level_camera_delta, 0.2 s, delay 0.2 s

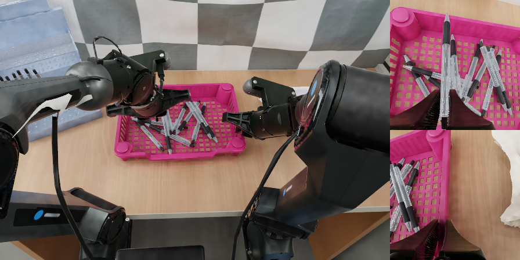R 122 537 434, -35 80 49, 93 37 6, 7. L -77 484 438, 9 87 48, 98 -17 13, 9. Camera 581, 2 78 62, 100 -2 0

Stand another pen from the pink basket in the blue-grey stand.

R499503497498500500494 L447462528503558562494
